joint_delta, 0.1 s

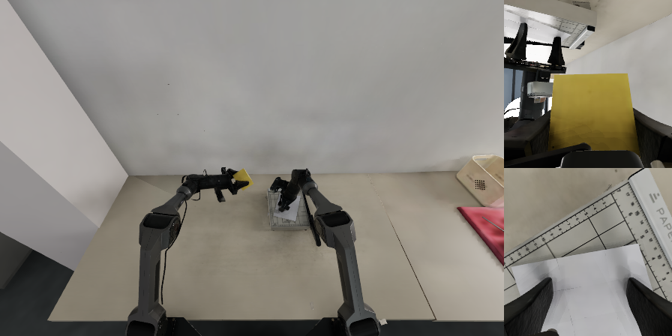R joints 12 136 -115 12 65 -54, 490 -155 14, 9 19 -98, 87 -49 -2, 75. L joints -10 134 -104 -86 57 -75, 535 38 145, 35 -89 -30, 92 39 -7, 57. Camera -87 -21 863, 69 2 -72, 0 -100 -3

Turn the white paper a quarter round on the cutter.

R494498508522496463501 L500500500500500500489
